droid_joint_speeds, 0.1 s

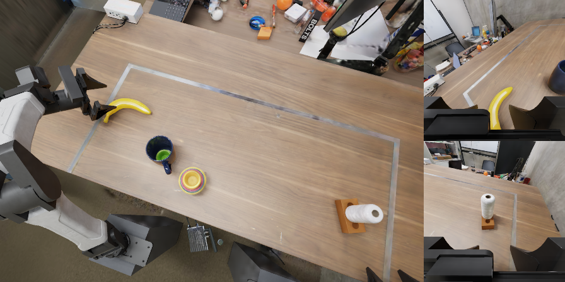R joints -79 86 54 -59 -61 -97, 173 -463 99, 86 18 -49, 26 -96 10, 74. L joints 42 114 87 -45 62 84, 408 442 111, 70 -56 -44, -69 -68 -24, 74. Camera 160 2 770, 30 10 -95, 32 -95 0

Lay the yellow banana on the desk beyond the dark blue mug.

done
